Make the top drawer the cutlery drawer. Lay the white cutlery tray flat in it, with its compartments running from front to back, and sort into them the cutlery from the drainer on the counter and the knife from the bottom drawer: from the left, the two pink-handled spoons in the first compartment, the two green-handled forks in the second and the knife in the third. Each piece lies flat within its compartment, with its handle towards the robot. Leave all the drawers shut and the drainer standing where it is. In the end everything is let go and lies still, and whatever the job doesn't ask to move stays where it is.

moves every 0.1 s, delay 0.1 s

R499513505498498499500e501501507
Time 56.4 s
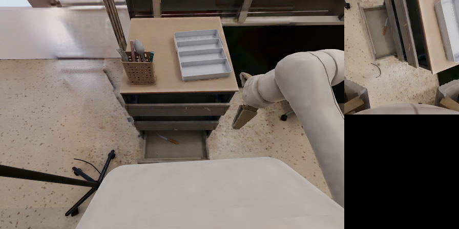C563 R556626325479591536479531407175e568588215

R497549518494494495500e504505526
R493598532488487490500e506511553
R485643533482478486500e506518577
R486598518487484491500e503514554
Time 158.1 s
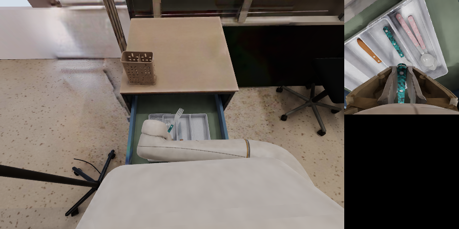C563 R495694302507597521590503457008e569605249

R522526470491496495492e505502495
R509511488496498498492e502501499
R502503496
hold
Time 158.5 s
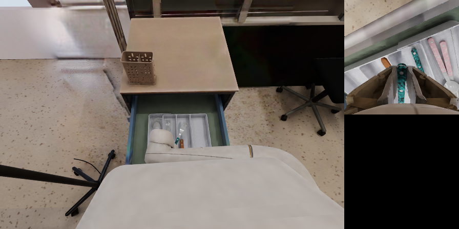C563 R500701295511598514592496460008e571606248

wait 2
R499504503499495499492
R499507507499490498492
R500510511498486498492
R499511513498484498492e496500511
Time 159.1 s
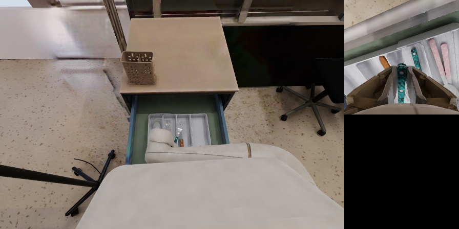C563 R500703298511598514596493473008e571607251

R499513514498485498492e494500512
R499513512498485497492
R499517508499490498492
R499518503499496500492
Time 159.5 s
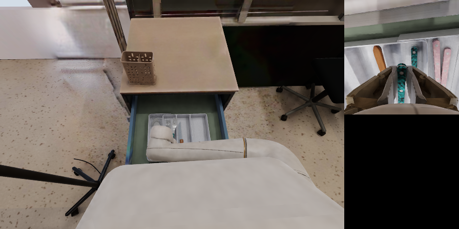C563 R500708303511598514599490492008e570608256

R500517500
R501514501500498499492e496500507
R500509501e495497503
R500505500
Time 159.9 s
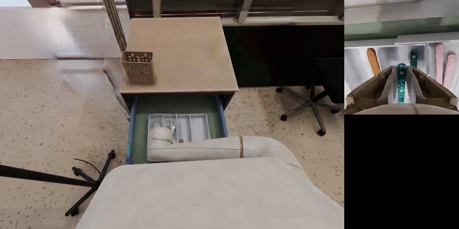C563 R500713303511598514599490494008e569610259

R500506499
R501507499
R500507500
R500507500
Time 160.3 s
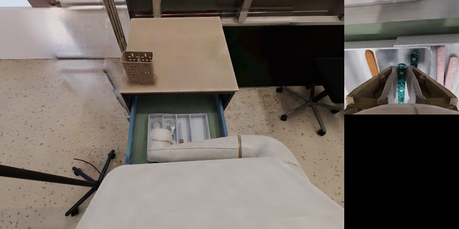C563 R500715303511598514599489494008e569610260

R500507500
R501505499
R500502499499500500514
R500501500500500500514
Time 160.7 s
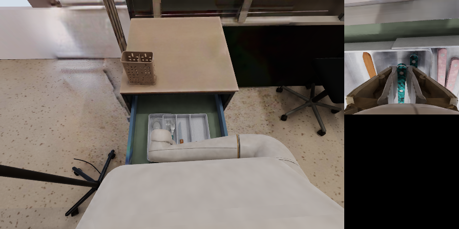C563 R500717303511598514599489494010e569610261

R500501500500500500512
R500502499
R500502499
R500502499
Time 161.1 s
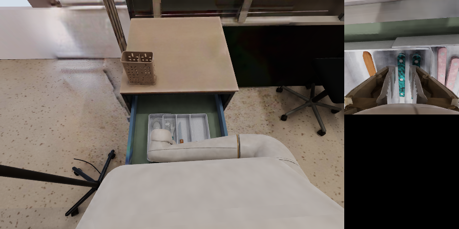C563 R500717304511598514599489494020e569610261

R500502499
R500502499
R501502499
R501502499
R501502499
R501502499
R501502499
R501502499
R501502499
R501502499
R501502499
R501502499
R501502499
R501502499
R501490499
R501479499
R501464500
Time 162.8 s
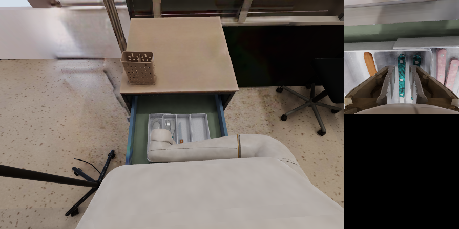C563 R500714303511598513599489495021e569609258

R503457499
R513466490501500502479
R522479481501500503479
R528486479501501501490
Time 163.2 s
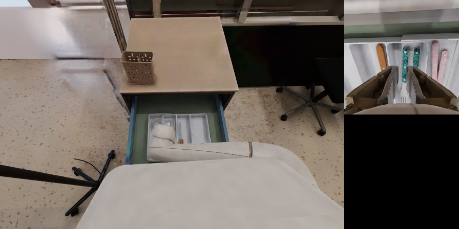C563 R503702299508599513600492497000e570602243

R528489478502501501500
R528492476502500502500e493480429
R531493475501500502500
R532492475
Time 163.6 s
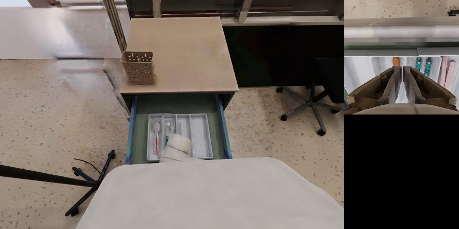C563 R513699289504599514600496500000e568596217

R531493475501501501500
R530494475501501502500
R532497474501502502500
R533499474501502501500
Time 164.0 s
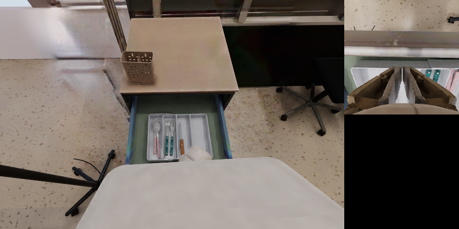C563 R523697280500599515600500503000e556590191

R532500474501502501500
R524511480501503500500
R517519487500504500500
R508520491
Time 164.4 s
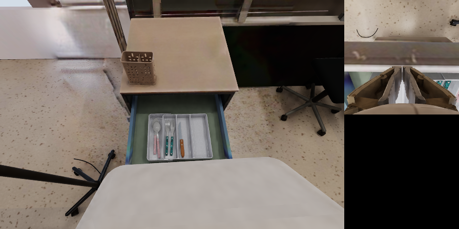C563 R532700272499599516600501502000e542588177

R505517494
R503509496
R501508498
R500509500
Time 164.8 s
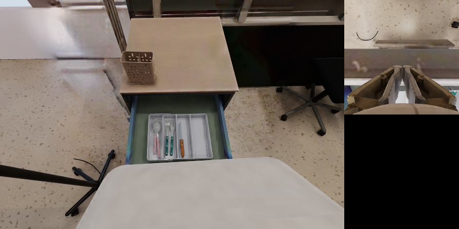C563 R534706270499599516600501501000e547589179

R500509499
R499507500
R500506500
R500506500
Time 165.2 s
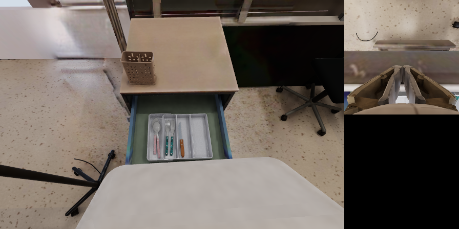C563 R534709270499599516600501501000e551590181

R500506499
R500506499
R500504500
hold
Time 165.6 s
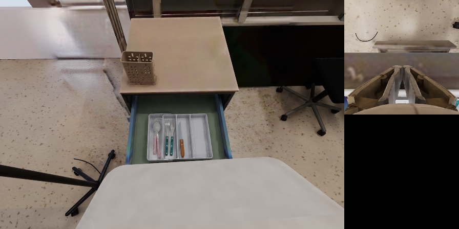C563 R534711270499599516600501501000e554590183

hold
hold
hold
R501500507
R501499515
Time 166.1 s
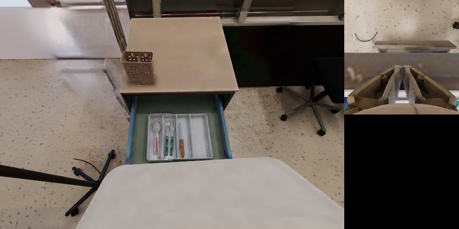C563 R534712270499599516600500501000e556591185

R497499520
R497499520
R496498526502498501500
R496498529504499501500
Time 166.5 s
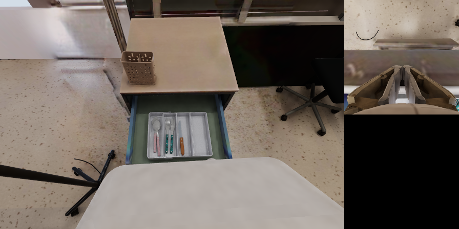C563 R534712278500599516600500501000e566594194

R496498535505499501500
R496498539505499501500
R496498532504499501500
R496498532504499501500
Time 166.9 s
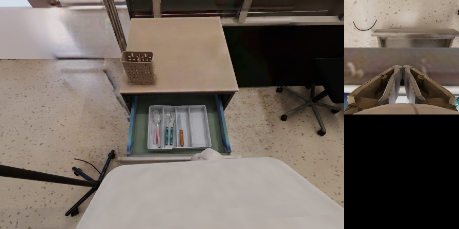C563 R534711291499598522600501502000e574598205

R498499534505500500500
R497498541506499500500
R497498526503499501500
R496498525503499501500
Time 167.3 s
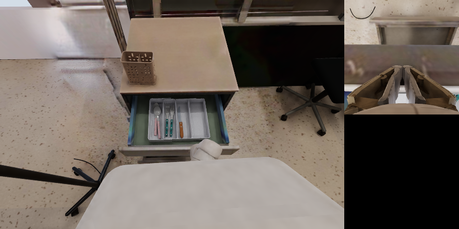C563 R533711303499596527600501502000e579601215

R498499532504500500500
R497499540505500501500
R497498527504500501500
R497498525504500501500
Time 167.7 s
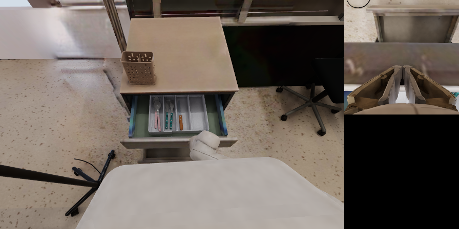C563 R533711313499595532600501502000e582604223

R498499532504500500500
R497499539505499500500
R497497527504499501500
R497498525503500501500
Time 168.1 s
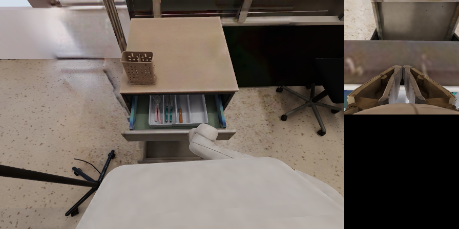C563 R532711326498593537600501502000e584608233

R499499532504500500500
R497500539505500501500
R497498527504500501500
R497498525504500501500
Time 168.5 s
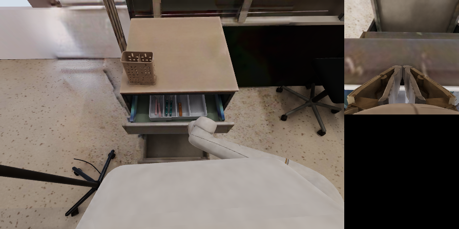C563 R532711336498591542600501502000e585611240

R499499532504500500500
R499499539505500500500
R498498539505500500500
R498498534505500501500
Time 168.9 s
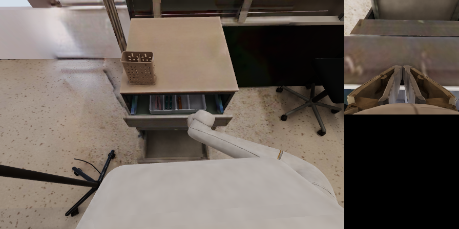C563 R532711348498588547600501502000e585615247

R498499527504500501500
R498499522
R498499519502500500500
R498498516
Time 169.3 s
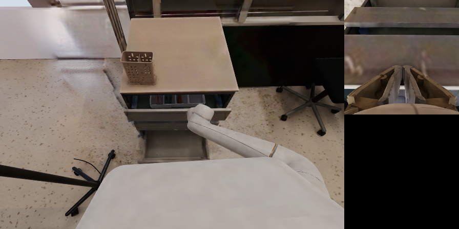C563 R532711359498586551600501502000e585618254

R498498513
R499498511
R499498510
R499498508
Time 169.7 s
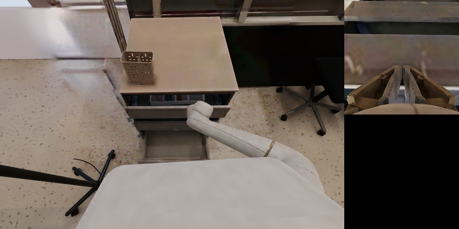C563 R532711363498586551600501502000e584619257

R499498507
R499498507
R499498508
R499498507
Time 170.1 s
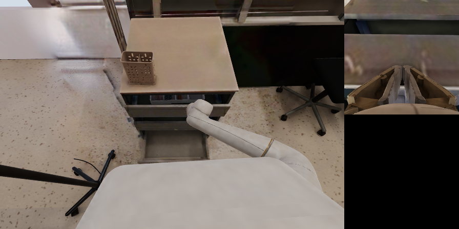C563 R532711365498586551600501502000e584620259

R499498505
R499498503
R499498502
R499498502
R499498502
R499498501
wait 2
R499495495
R500491488
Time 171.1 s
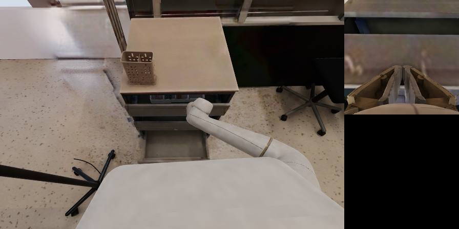C563 R531710366498586552600501502000e584619258

R502488480
R504486476
R504484475
R504484474
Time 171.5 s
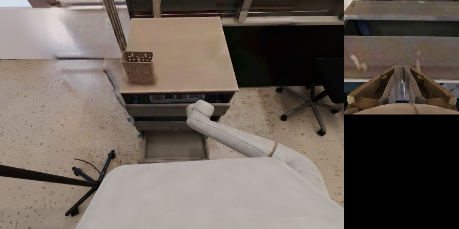C563 R531705359497586552600501503000e584616252

R504491483
R504498493
R502502497
R502503497
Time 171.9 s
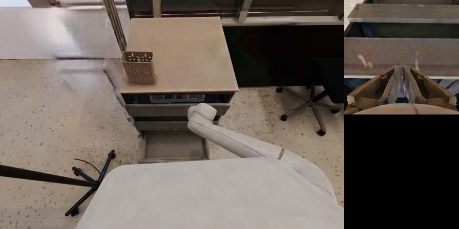C563 R532702354498585552600501502000e584613246

R502502498
R501501499
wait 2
R503507499e502503501
R510525499499501499500e508512508
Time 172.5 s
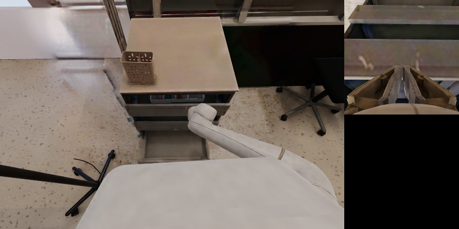C563 R532703354498586552600501502000e585615248

R520551499497502498500e515526517
R527577494494503497500e522541526
R530598486493503497500e527554530
R526614477492502498500e529567530
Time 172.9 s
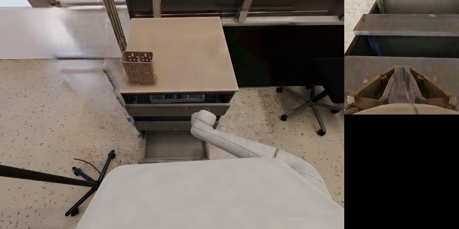C563 R542729353504588548600497499000e592629255

R521624465491502498500e529578528
R512628453491501499500e527586524
R501626443492500500500e524591517
R491619434493499501500e520594509
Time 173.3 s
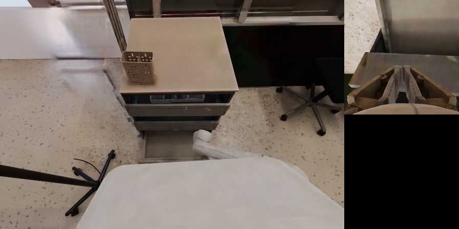C563 R548777338507591540600493497000e601659264

R480607429494498503500e515592501
R473592428494498504500e510585495
R470576432495498505500e505576491
R470559441497498505500e502563489
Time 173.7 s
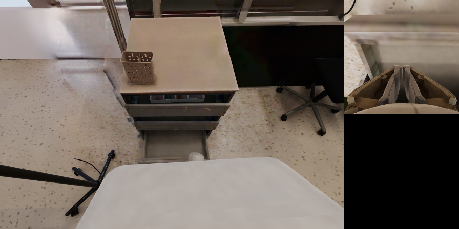C563 R541810315503593535600496500000e606688264

R476541454498499504500e500547489
R484524471498499503500e500529493
R493510488e500512497
R498503497
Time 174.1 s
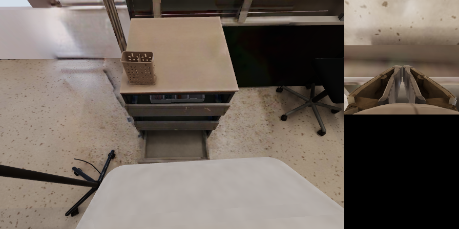C563 R533824299498594533600501502000e607705261

hold
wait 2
R500512505
R500523510
R500526514
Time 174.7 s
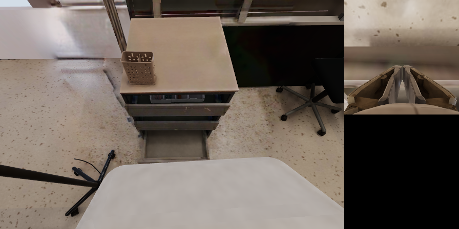C563 R533828301498594533600501502000e606708262

R499523516
R499515520
R499508521
R499502524501500500500
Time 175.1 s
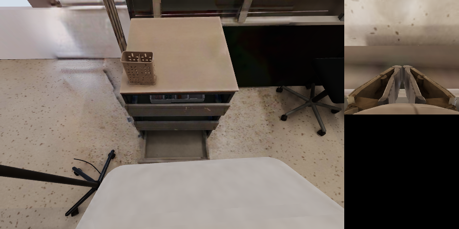C563 R533835308498594533600502502000e602711266

R499500527503500500500
R500499535505500500500
R500498543507500500500
R500498535506500499500
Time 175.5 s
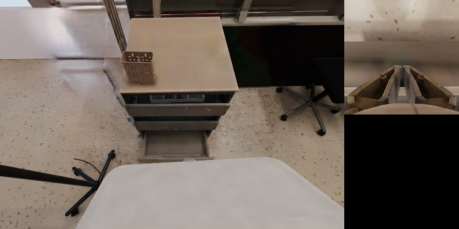C563 R532835317497593536600502502000e600712269

R500498533506500499500
R498499535507500500500
R498498542508500500500
R499498530505500500500
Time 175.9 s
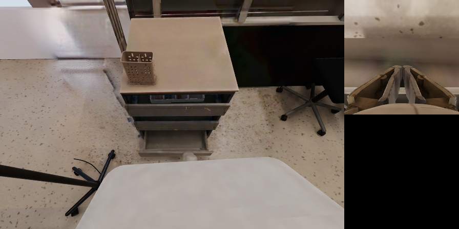C563 R532835332498589545600501503000e597713273

R499498529505500500500
R499498534506500500500
R499498543507500500500
R499497531505501500500
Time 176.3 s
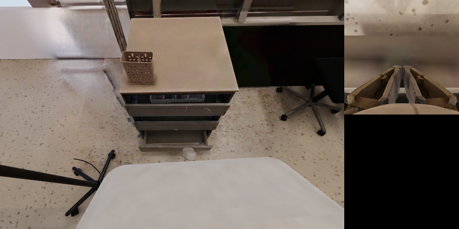C563 R532835342498586550600501503000e595715276

R499497529505500500500
R498499530505500500500
R499499532506500500500
R499498528505500500500
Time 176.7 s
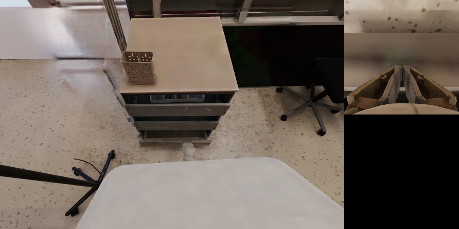C563 R532835353498583556600501503000e591716279

R499498522504500500500
R499498519503500500500
R499498512
R499498511
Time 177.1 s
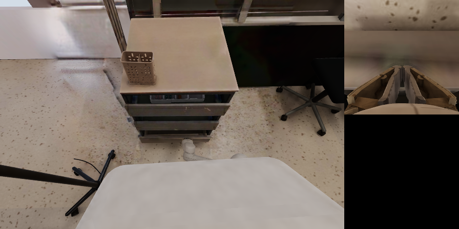C563 R532835360497580560600501503000e589718281

R499498511
R500498512
R500497510
R500497510
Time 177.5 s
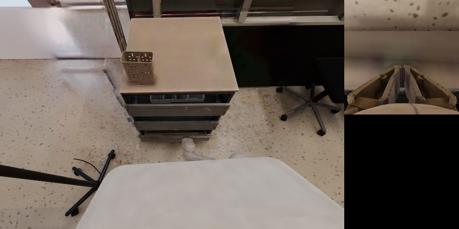C563 R531835363497580560600501503000e588717282

R500497510
R500498511
R500498510
R500497507
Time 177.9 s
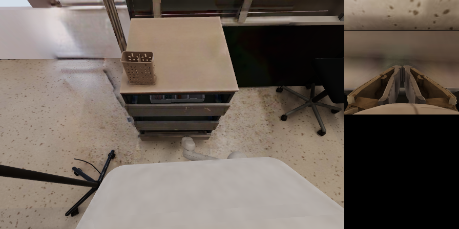C563 R531835366497580560600501503000e587717283

R500497505
R500497504
R500497504
R500497504
R500497504
R500498504
R500499503
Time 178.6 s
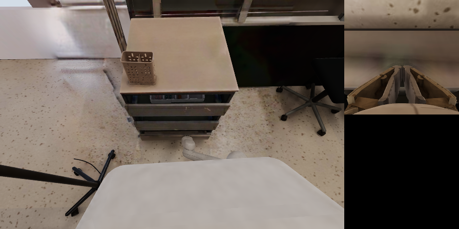C563 R531835366497580560600501503000e586717284

hold
hold
hold
R500492491500500500540
R501484481500500500540
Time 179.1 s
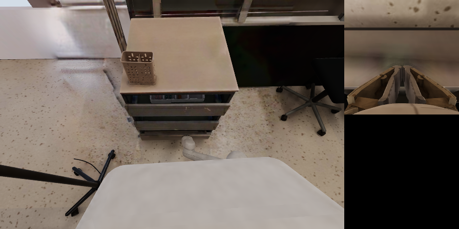C563 R531833366498579561600501503010e588716283

R502478468500501501540
R503475462500501501540
R503477464499500501537
R504480469499500500523
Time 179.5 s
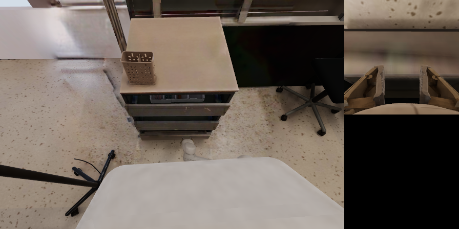C563 R531823354497579561600501503072e594712277

R503490481499501500508
R501498491
R500502495
R499502495
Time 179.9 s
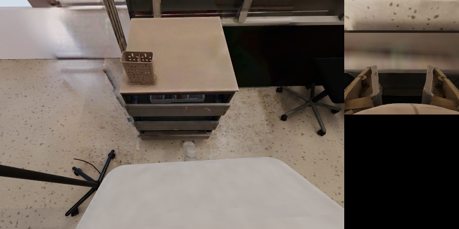C563 R532820351498579561600501503080e597709274

R500502495
R500502497
R500502498
R499502498
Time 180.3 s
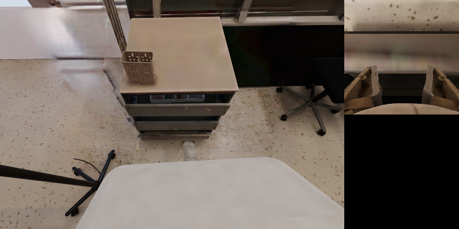C563 R532820350498579561600501502080e597709274

hold
hold
hold
hold
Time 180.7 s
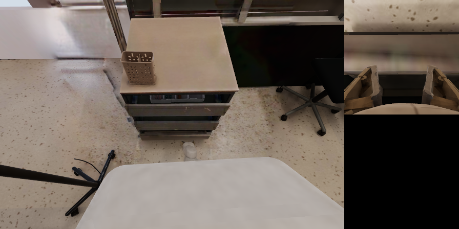C563 R532821350498580560600501502080e597709274

hold
hold
hold
hold
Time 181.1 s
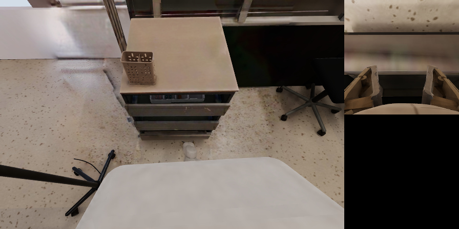C563 R532821349498580560600501502080e597709274

hold
hold
hold
hold
